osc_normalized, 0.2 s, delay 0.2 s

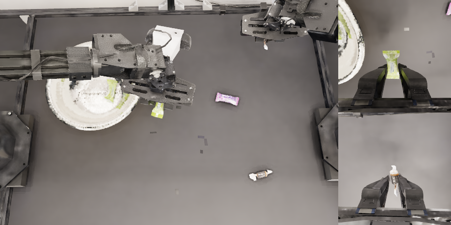R 272 -240 102, 34 -4 -94, -6 -100 2, 14. L 84 35 120, 1 0 -100, -24 -97 0, 20. Camera -167 4 787, 33 1 -95, -2 -100 -2

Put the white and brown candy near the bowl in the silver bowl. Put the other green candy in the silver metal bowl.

[0.000, 0.000, 0.000, 0.000, 0.000, 0.000, 0.69, 0.048, 0.121, 0.018, 0.000, 0.000, 0.000, 0.49]
